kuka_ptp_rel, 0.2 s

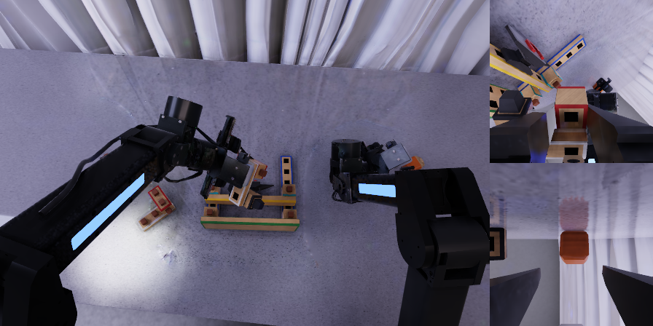R joints 4 136 68 16 71 50, 447 -382 46, 27 -92 -28, 96 28 1, 64. L joints -18 114 80 -27 41 97, 406 9 154, 15 -72 -68, 77 -34 54, 31. Camera 150 -6 709, 42 3 -91, 2 -100 -2

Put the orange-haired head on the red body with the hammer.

R: PTP_REL {A1 -1.82, A2 1.35, A3 0.24, A4 4.63, A5 -1.33, A6 -3.85}
R: GRIP(63.9)
L: GRIP(17.3)
